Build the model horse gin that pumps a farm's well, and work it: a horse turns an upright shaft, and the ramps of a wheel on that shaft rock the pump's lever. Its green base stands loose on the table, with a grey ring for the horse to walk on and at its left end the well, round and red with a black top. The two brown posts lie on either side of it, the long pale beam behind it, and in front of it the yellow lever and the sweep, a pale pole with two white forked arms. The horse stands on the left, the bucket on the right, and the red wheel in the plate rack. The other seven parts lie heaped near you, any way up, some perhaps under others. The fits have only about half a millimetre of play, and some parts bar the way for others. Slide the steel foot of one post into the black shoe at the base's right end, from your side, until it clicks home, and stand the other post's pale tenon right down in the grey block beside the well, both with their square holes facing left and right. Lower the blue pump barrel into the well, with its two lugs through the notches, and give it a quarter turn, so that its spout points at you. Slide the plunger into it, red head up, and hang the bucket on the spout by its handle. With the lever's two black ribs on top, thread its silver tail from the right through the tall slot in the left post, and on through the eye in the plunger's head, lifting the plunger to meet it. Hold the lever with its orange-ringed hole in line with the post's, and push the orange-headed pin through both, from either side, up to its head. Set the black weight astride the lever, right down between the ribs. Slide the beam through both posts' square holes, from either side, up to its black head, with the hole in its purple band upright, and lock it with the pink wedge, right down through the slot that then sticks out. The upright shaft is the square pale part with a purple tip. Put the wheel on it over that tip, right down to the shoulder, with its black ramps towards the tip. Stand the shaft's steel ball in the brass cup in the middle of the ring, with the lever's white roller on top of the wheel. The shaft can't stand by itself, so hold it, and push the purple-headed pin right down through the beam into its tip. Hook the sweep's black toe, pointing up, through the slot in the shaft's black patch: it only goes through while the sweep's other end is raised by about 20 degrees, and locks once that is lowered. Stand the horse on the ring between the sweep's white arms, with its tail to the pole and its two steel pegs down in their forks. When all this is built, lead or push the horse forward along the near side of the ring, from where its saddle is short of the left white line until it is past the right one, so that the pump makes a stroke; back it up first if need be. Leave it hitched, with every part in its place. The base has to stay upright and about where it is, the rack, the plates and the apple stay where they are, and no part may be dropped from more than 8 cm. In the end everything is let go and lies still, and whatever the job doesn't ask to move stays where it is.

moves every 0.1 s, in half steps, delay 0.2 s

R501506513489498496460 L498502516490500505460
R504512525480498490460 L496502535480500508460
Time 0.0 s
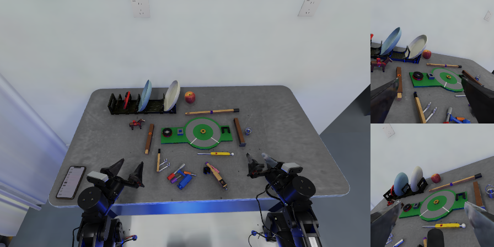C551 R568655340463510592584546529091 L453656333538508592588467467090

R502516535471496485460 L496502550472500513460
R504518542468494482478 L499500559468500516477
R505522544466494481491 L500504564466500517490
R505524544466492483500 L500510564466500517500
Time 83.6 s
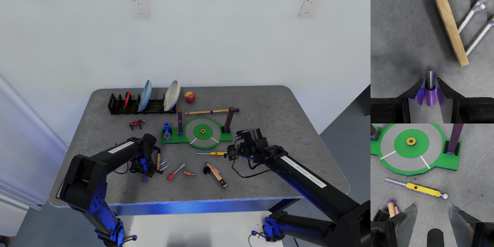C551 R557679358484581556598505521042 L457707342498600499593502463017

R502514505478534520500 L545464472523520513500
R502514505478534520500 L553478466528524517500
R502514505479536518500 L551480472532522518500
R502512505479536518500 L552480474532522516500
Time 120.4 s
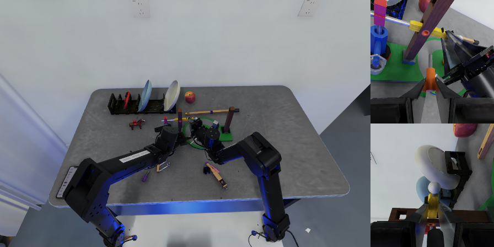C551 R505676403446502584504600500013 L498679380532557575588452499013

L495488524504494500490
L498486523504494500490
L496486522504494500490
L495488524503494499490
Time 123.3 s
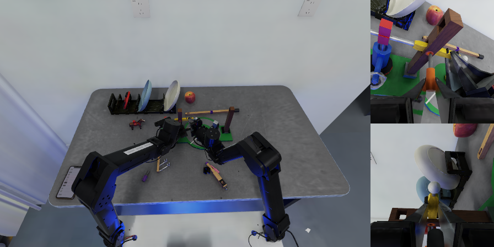C551 R505676403446502584504600500013 L497678387528557577587451505013

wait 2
L500500504
L500500506500502500490
L500502506
L500502506
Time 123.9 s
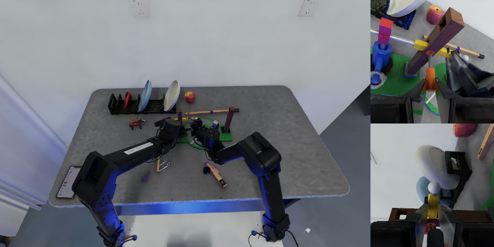C551 R505676403446502584504600500013 L496678388528557577587451505013

L502500507
L502498507
L500500504
hold
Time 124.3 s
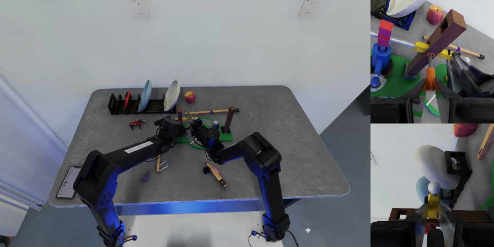C551 R505676403446502584504600500013 L496678389528557577587450505013

hold
hold
R500498500
R500496500
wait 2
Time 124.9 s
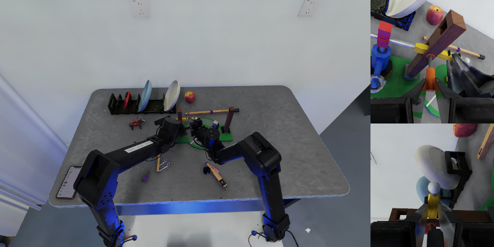C551 R505676403446502584504600501013 L496678389528557577587451504013

hold
hold
L500498504
L499500508
L500500511
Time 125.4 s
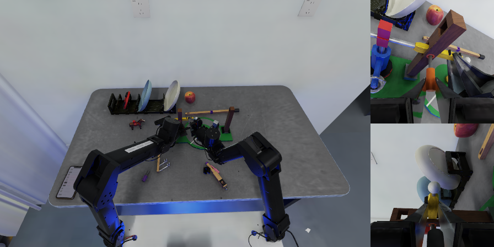C551 R505676403446502584504600500013 L496678390529557577587451504013

L500500513
L499500515
L499500515
L500500513
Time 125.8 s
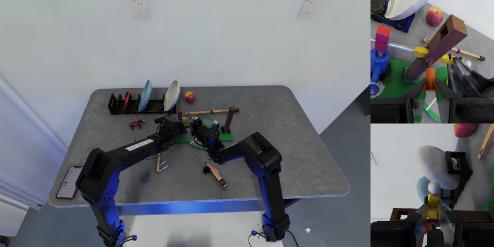C551 R505676403446502584504600500013 L496678392529557577587451504013

L500500513
L500500513
L500500513
L499500508
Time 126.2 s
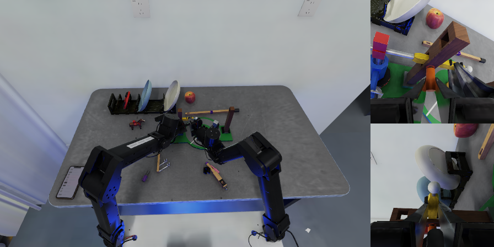C551 R505676403446502584504600500013 L496678395529557577587451504013

L499500504
R495502496 L497500503
R495502496 L497500503
R497500497
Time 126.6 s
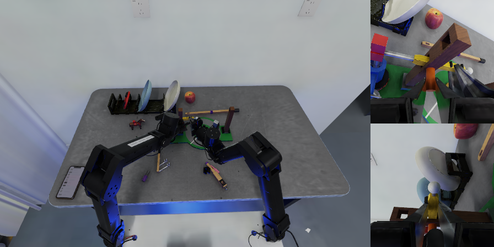C551 R505676403447502585504600500013 L497678396529557577587451504013

R495502496 L497500503
R495500496 L497500501
R497500497
R497500497 L497500503
R497502497
R497500497
R497500497
R497502497
R496502499498498499536 L497500501500498500514
R496500499498498499536 L497500501500498500512
R501502503498502499527 L498500499500500500509
R517502513498508499507 L507500494
R517502513500508500500 L509500493
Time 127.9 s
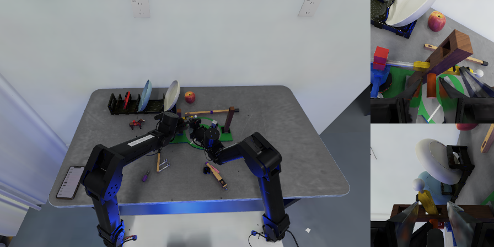C551 R503676401443502582504600501048 L495678397527557578587451505023

R512502509 L507500492
R505500504 L504502495
R518500481 L495488473
R534500459 L489472449496502500500
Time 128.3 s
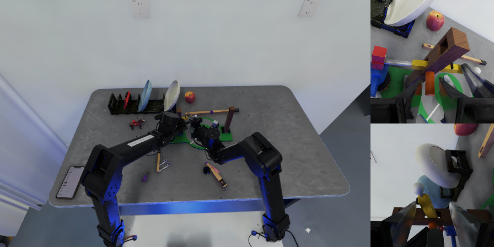C551 R504676402446502584505600500048 L496678396528556578587451504023

R553488460 L500478449487510500500
R565476473 L510500457477516498500
R552474485 L513516464477518500500
R551476493 L515514471478516501500
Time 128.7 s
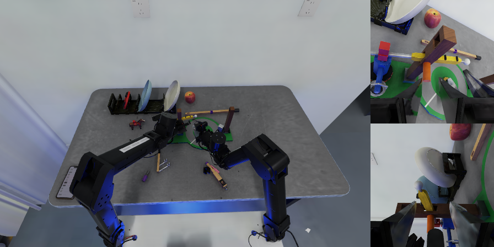C551 R514675396447503585505600499048 L496674388533561572587450502023

R558474498500498500500 L518510475479518499500
R566472501 L518514475477518498500
R564474500 L517518470475520499500
R562476499 L521518467472522500500
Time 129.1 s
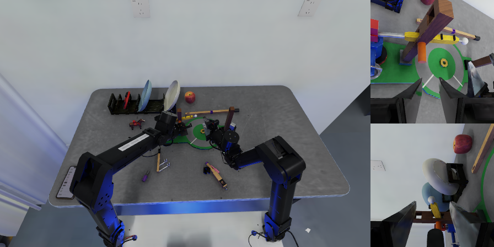C551 R526669396448502585504600501048 L499676383541570559586449500023

R548482498 L517514472477518500500
R520494497 L518518468475520499500
R500502496 L521520465471524498500
R495502496 L526522458467528498500
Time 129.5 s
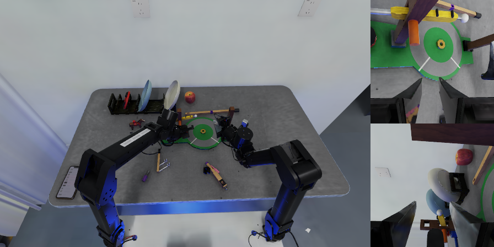C551 R536666396448502585504600500048 L503679378547577542586449497023

R497500497 L525522456465530498500
R497500497 L526522454464530499500
R497500497 L526520454464528499500
L524520453464528499500
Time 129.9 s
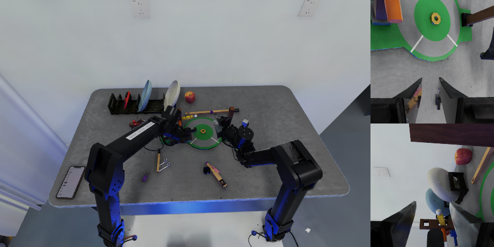C551 R536666396447502585505600500048 L508683371554583516584446493023

L524520451463528497500
L524520451463530497500
L524518451463530497500
L524518447463530497500
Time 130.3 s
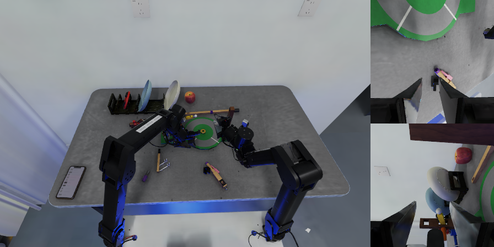C551 R536666396447502585505600500048 L513687365556582489582443491023

L524516447465528498500
L514510462475518499500
L511512470485510501500
L513514477492506499500
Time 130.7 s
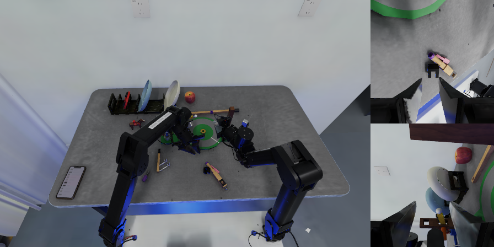C551 R536666396447502585505600500048 L518690357553577465580441489023

L516518480492504499500
L513518483494502500500
L509514486494502500500
L509512488494502500500
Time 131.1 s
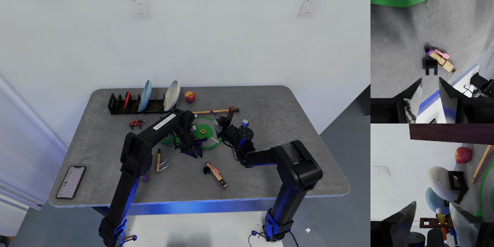C551 R535666396447502585505600500048 L520693355552576461579440489023

L509512486494502500500
L509510486
L509510488
L503506491
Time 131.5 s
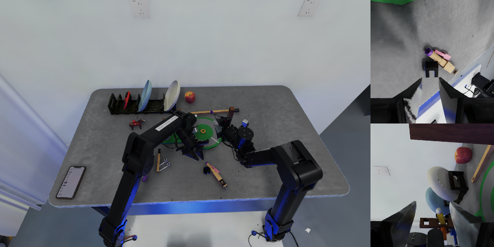C551 R535666396447502585505600500048 L522695353551576460579440488023

L500502494
L500500494
L500500494
L500500494
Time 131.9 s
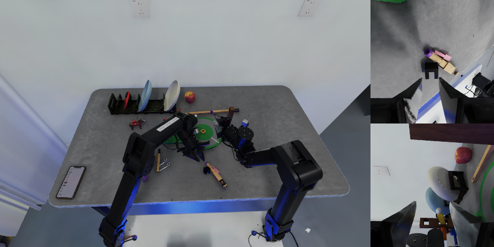C551 R535666396447502585505600500048 L522696353551576459579440488023

L500500494
L500498496
L500500496
hold
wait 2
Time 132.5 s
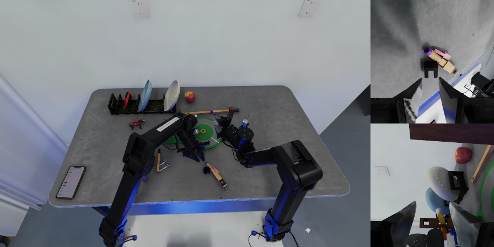C551 R535666396447502585505600500048 L522696352551575459579440489023

L501500498498500499512
L501500496496500500512
L501500498497500501507
L501500498
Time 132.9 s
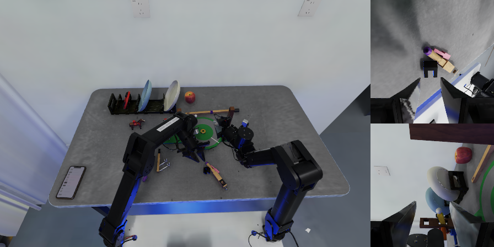C551 R535666396447502585505600500048 L522696352551575458579440490034

hold
hold
L509514493
L517526487503500499500
L519522488
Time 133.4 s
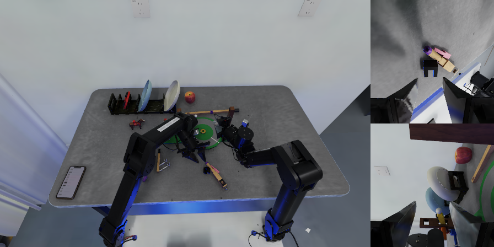C551 R535666396447502585505600500048 L523697351551574457579440490035

L517516494
L515514495
L513516494
L511514493
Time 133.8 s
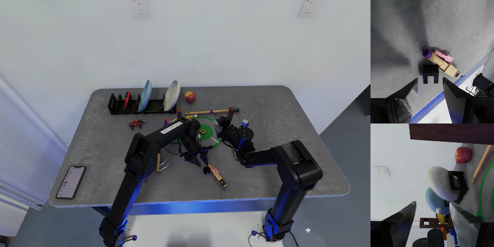C551 R535666396447502585505600500048 L526701349551575458579440490035

L508510496
L505508498
L508510496
L508514495
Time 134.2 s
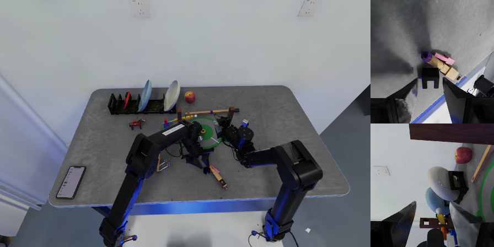C551 R535666396447502585505600500048 L527703347551575458579440490035

L508512495
L503508497
L501504498
hold
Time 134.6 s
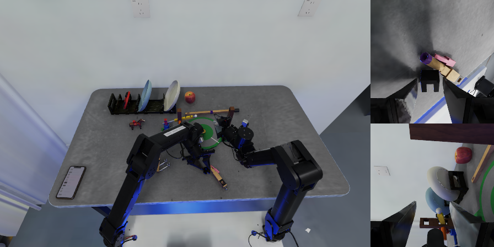C551 R535666396447502585505600500048 L529705346551575458579440490035

hold
hold
hold
L502500501503500499465
L502500501503500499465
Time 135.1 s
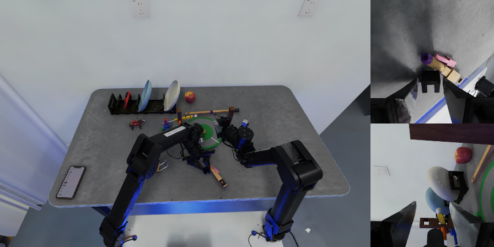C551 R535666396447502585505600500048 L528705346551575458579440490035

L499500502502502501475
L499500502502500501475
L499500502500500500475
L498476499500502500490
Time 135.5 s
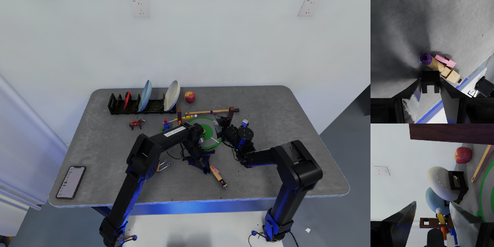C551 R535666396447502585505600500048 L529705347551575458579440489026

L498450499501502498490
L496452499512508490490
L494468498521514482490
L496490500527518478490
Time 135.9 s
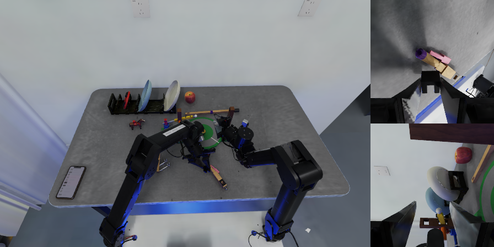C551 R535666396447502585505600500048 L528699346552575459578439486026

L497498501531520475490
L499498504531520473490
L500496504531520473490
L502494505531520473490
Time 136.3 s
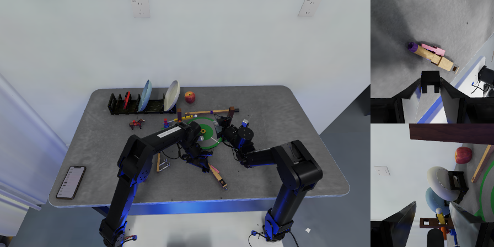C551 R535666396447502585505600500048 L527699345557575465567434467026

L501492503530522471490
L501492503530522471490
L501492503532522471490
L503490503532522471490
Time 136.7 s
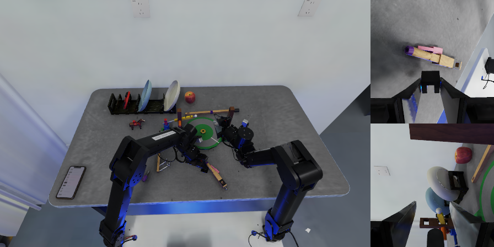C551 R535666396447502585505600500048 L525699345563572471553433448026

L503490503533522469490
L504490501533522469490
L502490501532522471490
L501488503532522471490
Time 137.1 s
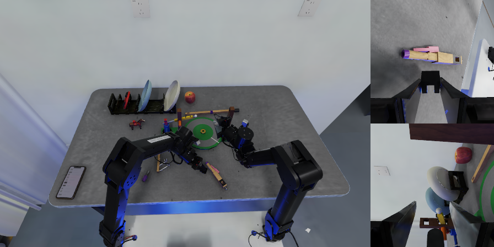C551 R535666396447502585505600500048 L524700344570567476535438430026

L502488501533522469490
L502488501533522469490
L502488501533522469490
L502486501533522469490
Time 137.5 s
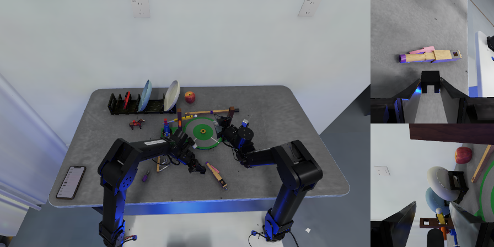C551 R535666396447502585505600500048 L523700344577560479517448416026

L501486498532522471490
L501486498532522471490
L501488498532522471490
L499488497533522469490
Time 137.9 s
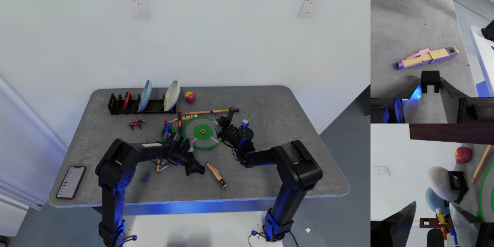C551 R535666396447502585505600500048 L522700344583552480500464407026

L498490495530524471490
L498490495530524471490
L498490495532522471490
L500498496523516479490
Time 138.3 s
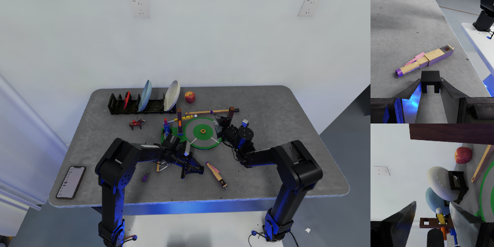C551 R535666396447502585505600500048 L521699343587543478484483403026

L501504496512512485490
L501506496506508489490
L501506496506506489490
L501504496506506489490
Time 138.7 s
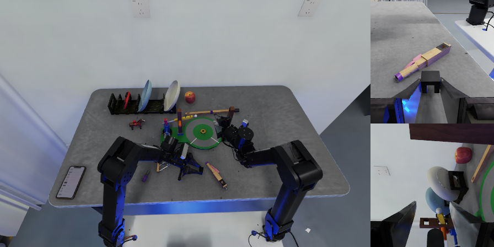C551 R535666396447502585505600500048 L521701343589539476476495403026

L500506496503506491490
L500500496503504492490
L500494496500504494490
L501492498
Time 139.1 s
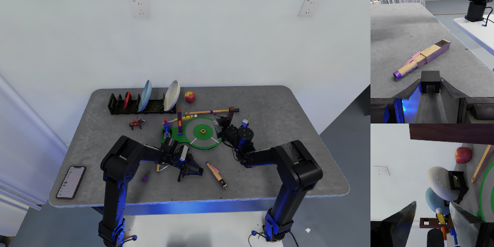C551 R535666396447502585505600500048 L521704343590537476474499403026

L501492496
L501492496
L501492496
L501494498
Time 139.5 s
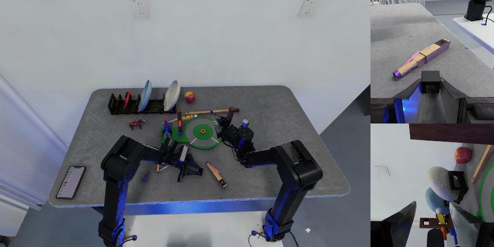C551 R535666396447502585505600500048 L521703343590537475474499404026

L500496500
hold
hold
hold
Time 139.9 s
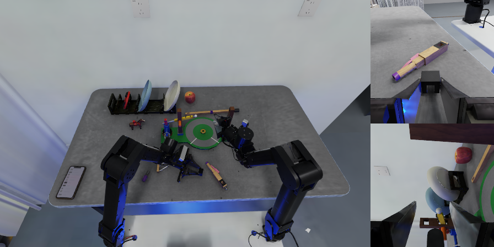C551 R535666396447502585505600500048 L521703343590535474473499404026

hold
L500506500
L500512500503500499490
L500510500
L500506500
hold
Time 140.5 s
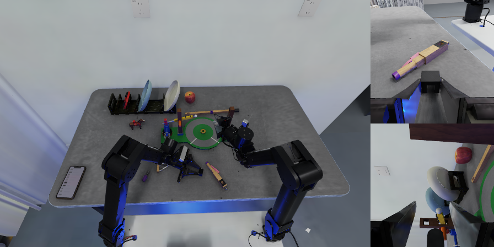C551 R535666396447502585505600500048 L521704343590535474473500404026

hold
hold
hold
R495504483500502489488 L499502497500500500514
R490508469497504480488 L499502497500500500512
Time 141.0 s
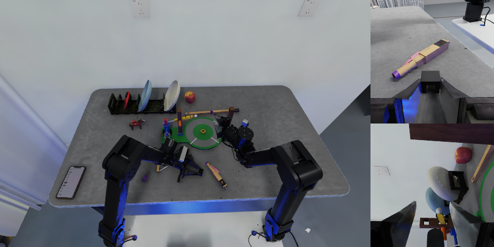C551 R535666396447502585505600500048 L521704343590535475473500404026

R487512455497508467493 L475490510499498502510
R489520449496510460500 L450480520499494502500
R489524449494510457500 L443464532499480504500
R491528450494508457500 L451456535498470506500
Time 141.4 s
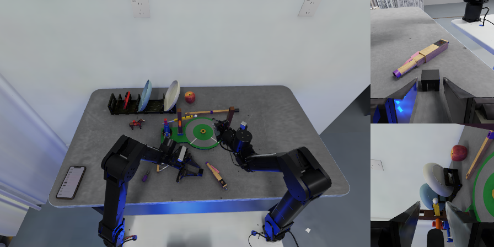C551 R532667387450512586520598498036 L516702345591534476475500403037

R497522467497506469500 L473470526498476506500
R498522465497508469500 L473472533497472508500
R493522455497510463500 L466468539495462509500
R489526445494508457500 L460454551497454508500
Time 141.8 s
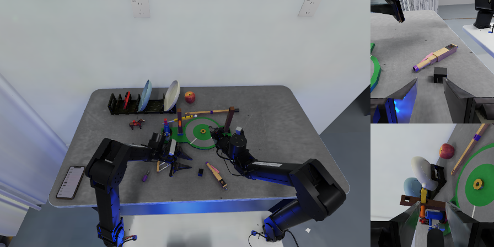C551 R530670379456524587540592495036 L510695349593535489489499401037

R494532447493510455500 L461452554497454508500
R495534445493510455500 L459454553495454509500
R495532445496510454500 L459454553495452509500
R494528447498510454500 L458456551495452507500
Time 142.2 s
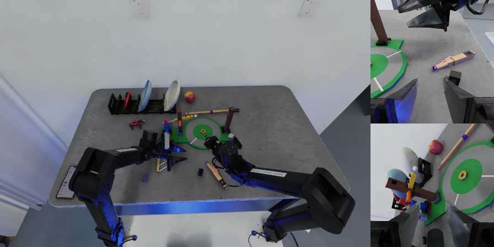C551 R526675367467537587562578490036 L503684358591539514515499401037

R496530447497512456500 L456454550495452507500
R497532445497512456500 L455454552495452507500
R499534444495512456500 L455452554495450507500
R499534444497512456500 L453452553495450507500
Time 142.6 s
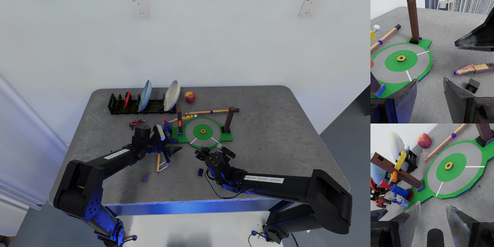C551 R522681356481546587580559486036 L495675367583542537542498409037

R499536444497512456500 L453450551495452507500
R499536444497512456500 L455454547497454508500
R500534447499512457500 L456458544498458506500
R508522467500510472500 L470476529499472504500
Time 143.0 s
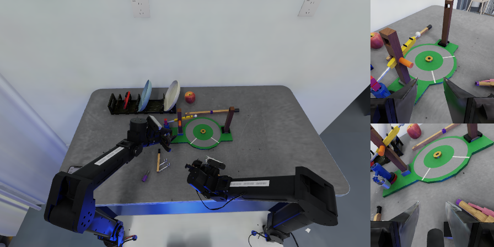C551 R519688345498552586592535481036 L488666375568546557565499424037

R510518472501508475500 L484490515499484502500
R503514474503508475500 L493498508499492502500
R503518469501506475500 L495494507
R508510479502506482500 L495494507
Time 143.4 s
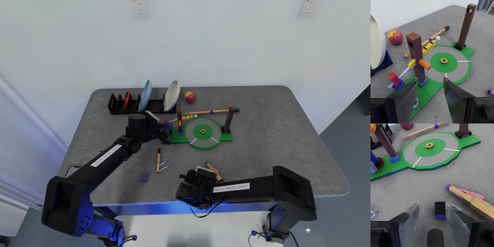C551 R517693338509553584596518478036 L485663378561548563573499431037

R508506484504506484500 L495494507
R505506487504504484500 L496494505
R507506488504504484500 L499494504
R505504491503504486500 L499496502
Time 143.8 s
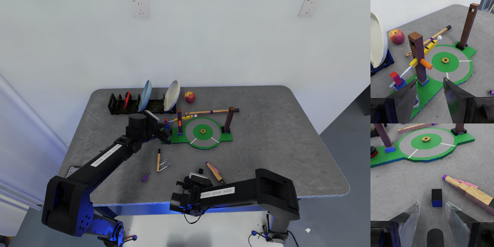C551 R517696334516553583597509476036 L484663379560548564574499433037

R505502491502502488500
R505502491502502488500
R504502489502502488500
R507502494503502491500
